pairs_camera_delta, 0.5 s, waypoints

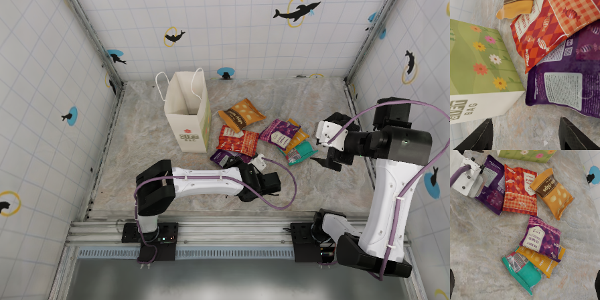R 260 -24 684, -50 -9 86, 25 -97 5, 96. L 33 47 887, -17 -42 89, 53 73 44, 45. Camera 943, -3 -49 -87

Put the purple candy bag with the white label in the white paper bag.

R: position x=+0 y=+0 z=+0 | L: position x=+36 y=+71 z=+67 rotation rx=+6.3 ry=-14.4 rz=+17.0 grip=+1
